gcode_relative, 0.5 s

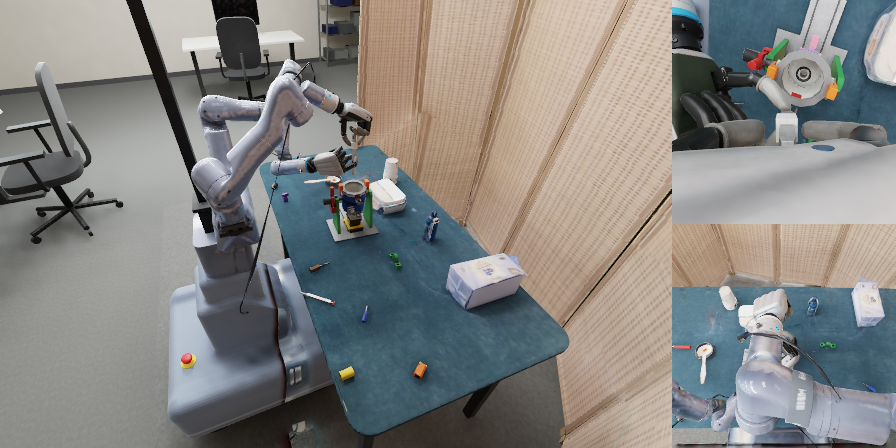R 442 22 375, -15 -2 -99, 96 24 -16, 29, tips -8 108 111, -24 134 134, -28 82 82, -48 88 81, -64 89 70. L 441 12 329, 95 29 10, 26 -94 24, 13, tips -17 110 101, -2 124 133, 8 89 66, 27 85 67, 45 85 61. Camera 66 -923 873, 24 73 -65, 95 -32 -1

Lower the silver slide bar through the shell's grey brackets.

T1 G91 G1 X-0.9 Y-0.3 Z-7.9 A0.0 B0.0 C0.0 S33.8
T2 G91 G1 X0.0 Y0.0 Z0.0 A0.0 B0.0 C0.0 S0.0
